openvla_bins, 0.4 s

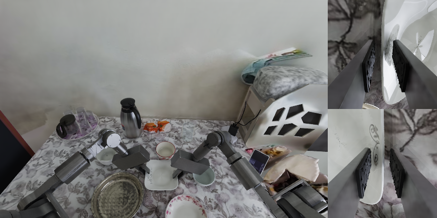R 67 351 816, -44 72 54, 90 36 26, 21. L -96 334 834, 49 70 51, 87 -40 -30, 19. Base. Camera 798, 0 -80 -61

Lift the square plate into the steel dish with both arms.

126 127 128 128 127 129 4 129 128 128 129 130 129 0 128 128 128
